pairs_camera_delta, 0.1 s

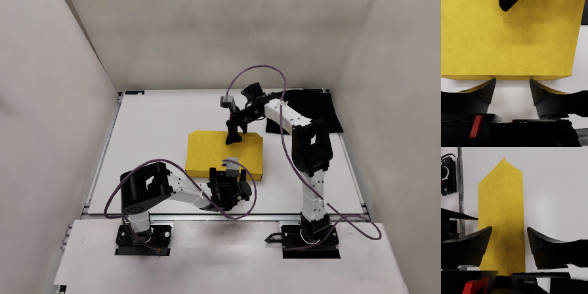R 33 -55 997, -80 37 47, 12 -67 73, 82. L 28 117 977, 7 -56 82, 100 4 -6, 85. Camera 946, -2 -54 -84

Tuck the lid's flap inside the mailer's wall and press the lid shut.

R: position x=+0 y=-5 z=-6 rotation rx=+1.3 ry=+0.0 rz=-0.1 grip=+1 | L: position x=+0 y=-2 z=-1 rotation rx=+0.3 ry=-0.3 rz=-0.3 grip=+1
